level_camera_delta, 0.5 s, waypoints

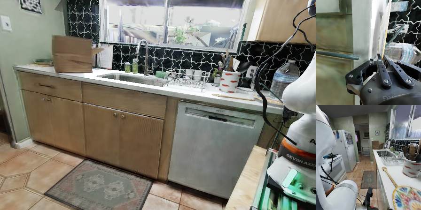R 866 255 919, 24 28 93, 5 -96 28, 7. Camera 278, 3 33 94, 100 -9 0

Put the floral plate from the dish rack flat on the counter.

R498500500500500499511
